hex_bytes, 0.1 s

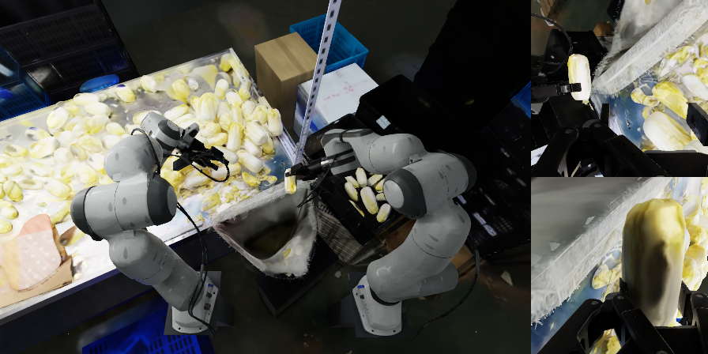R 81 1105 634, -83 55 4, -55 -83 -7, 46. L -206 1002 631, 70 69 -16, -68 72 15, 75. Camera 1228, -2 87 50, 100 3 0

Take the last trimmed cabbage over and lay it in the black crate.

81D78877287284D7BAEEA80080080080080080027F
